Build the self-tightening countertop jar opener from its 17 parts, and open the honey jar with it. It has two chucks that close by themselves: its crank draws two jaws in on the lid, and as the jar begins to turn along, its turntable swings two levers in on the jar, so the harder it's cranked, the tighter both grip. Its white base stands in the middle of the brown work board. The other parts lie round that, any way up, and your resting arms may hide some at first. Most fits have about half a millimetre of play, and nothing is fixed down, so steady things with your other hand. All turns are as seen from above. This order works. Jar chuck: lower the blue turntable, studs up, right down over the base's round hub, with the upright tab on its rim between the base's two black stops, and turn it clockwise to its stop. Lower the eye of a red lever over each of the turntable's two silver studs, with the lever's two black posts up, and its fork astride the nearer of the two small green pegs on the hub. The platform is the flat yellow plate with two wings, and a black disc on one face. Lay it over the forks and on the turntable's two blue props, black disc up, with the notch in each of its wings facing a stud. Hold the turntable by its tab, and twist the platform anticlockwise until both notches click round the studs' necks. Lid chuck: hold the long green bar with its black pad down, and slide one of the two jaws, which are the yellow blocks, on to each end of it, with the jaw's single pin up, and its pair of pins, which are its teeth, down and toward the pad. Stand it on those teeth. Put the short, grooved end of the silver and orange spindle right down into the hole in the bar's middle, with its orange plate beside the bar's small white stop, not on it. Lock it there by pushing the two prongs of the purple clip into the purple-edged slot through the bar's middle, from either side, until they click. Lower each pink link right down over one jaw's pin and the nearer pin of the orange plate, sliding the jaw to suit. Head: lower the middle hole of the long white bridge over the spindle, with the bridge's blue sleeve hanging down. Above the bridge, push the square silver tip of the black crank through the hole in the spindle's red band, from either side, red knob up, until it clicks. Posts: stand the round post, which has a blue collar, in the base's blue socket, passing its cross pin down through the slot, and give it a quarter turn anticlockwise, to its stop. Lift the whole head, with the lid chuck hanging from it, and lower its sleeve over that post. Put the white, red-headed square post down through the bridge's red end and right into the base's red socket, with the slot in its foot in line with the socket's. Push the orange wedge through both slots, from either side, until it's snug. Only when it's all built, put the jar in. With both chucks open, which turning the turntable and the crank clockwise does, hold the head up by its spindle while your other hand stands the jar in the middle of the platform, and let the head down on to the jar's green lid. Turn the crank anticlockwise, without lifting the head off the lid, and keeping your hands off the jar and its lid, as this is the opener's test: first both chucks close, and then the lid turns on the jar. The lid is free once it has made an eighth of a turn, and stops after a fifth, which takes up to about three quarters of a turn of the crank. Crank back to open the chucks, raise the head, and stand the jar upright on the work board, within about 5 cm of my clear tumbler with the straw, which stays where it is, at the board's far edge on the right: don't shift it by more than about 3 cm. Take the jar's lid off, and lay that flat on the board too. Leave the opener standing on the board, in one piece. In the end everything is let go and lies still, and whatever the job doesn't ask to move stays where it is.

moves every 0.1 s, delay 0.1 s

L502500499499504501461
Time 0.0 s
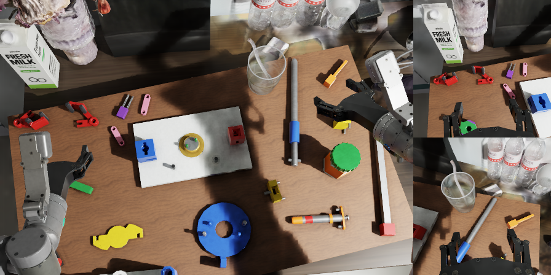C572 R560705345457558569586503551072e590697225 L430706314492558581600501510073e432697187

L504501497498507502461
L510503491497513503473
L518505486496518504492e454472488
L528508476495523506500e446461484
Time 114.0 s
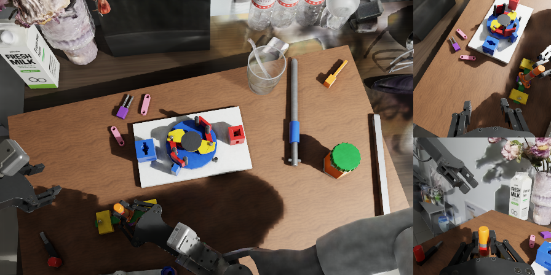C572 R455714287414491550550500587016e581682269 L425704298550574544566500425047e386628193

R500505498
R500505498
R500505498
R500505498
R501503499
R501502500
R501502500
R501502500
R501502500
R501502500
R501502500
R501502500
R501502500
R501502500
R501502500
R501502500
R501502500 L501502498498503503478
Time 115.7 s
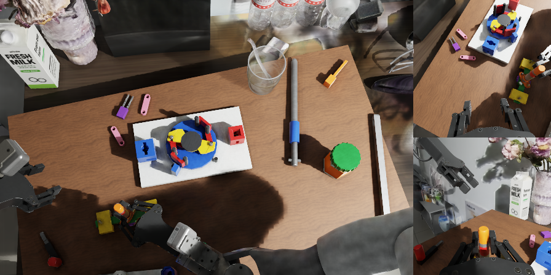C572 R455714287414491550550500587016e581682270 L425704298550574544566500425047e386628193

R501502500 L502504497497505507478
R501502500 L505510493495508511487
R501502500 L509517488493510514500
R501502500 L514529480490514519500
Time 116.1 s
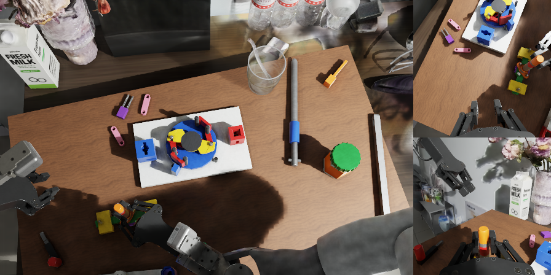C572 R455714287414491550550500587016e581682270 L426707296543583536560503420026e386626198

R501502500 L518537475489517523500
R501502500 L520543472488518524500
R501502500 L519546472487518524500
R501502500 L515544477489516520500e517507553
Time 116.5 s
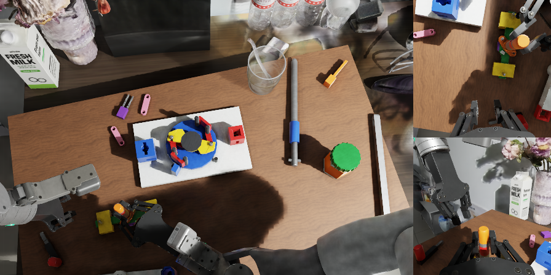C572 R455714287414491550550500587016e581682270 L431723286519597513540505408026e388623213

R501502500 L511541483491513517500e518515546
R501502500 L508533489494507509500
R501502500 L505525497497504504500
R501502500 L499513500
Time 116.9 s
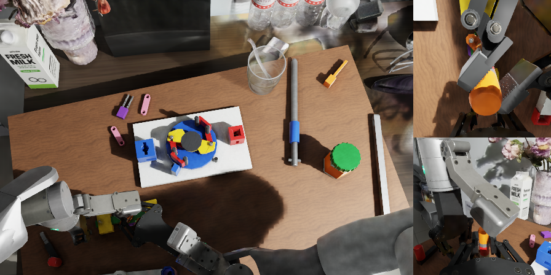C572 R455714287414491550550500587016e581682270 L435737281501600500525500403026e393626230

R501502500 L500505500
R501502500
R501502500
R501502500
R501502500
R501502500
R501502500
R501502500
R501502500 L500497500501500497500
R501502500 L500494500502500493500
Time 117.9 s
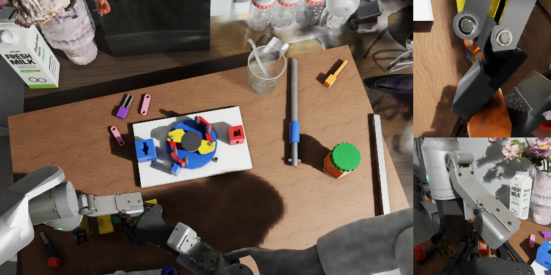C572 R455714287414491550550500587016e581682270 L435740281500600500524500403026e394627230

R501502500 L499492499503499488500
R501502500 L499493499503499484500
R501502500 L498495499504499479500
R501502500 L497497500505499476500
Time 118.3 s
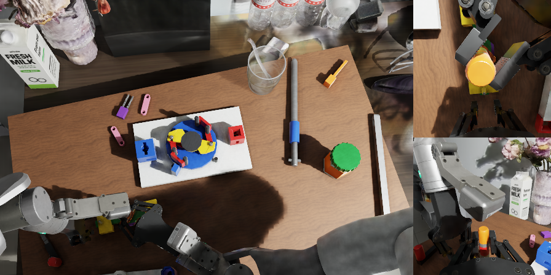C572 R455714287414491550550500587016e581682270 L437737281521598505523500403026e390628221

R501502500 L496502498505498474500
R501502500 L496506499505498474500e495517477
R501502500 L494510498503498478500
R501502500 L495512498503498482500
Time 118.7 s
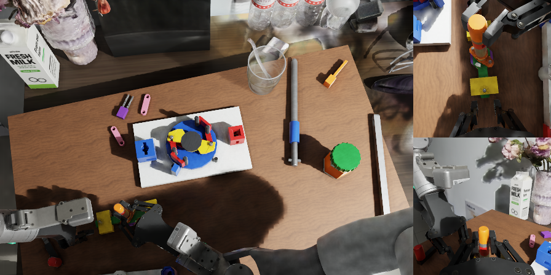C572 R455714287414491550550500587016e581682270 L437737281555582513523501403026e387633210

R501502500 L496511498502499488500
R501502500 L497511498501499492500
R501502500 L499506500500500496500
R501502500 L499503500
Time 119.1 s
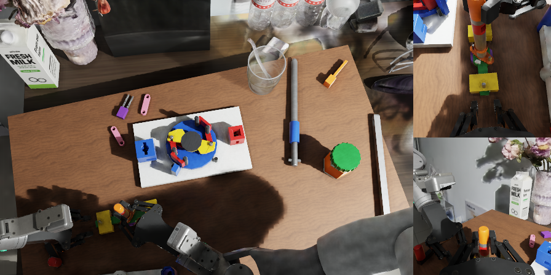C572 R455714287414491550550500587016e581682270 L436741281568572517524500403026e387637211

R501502500
R501502500
R501502500
R501502500
R501502500
R501502500
R501502500 L503501500
R501502500 L505502501
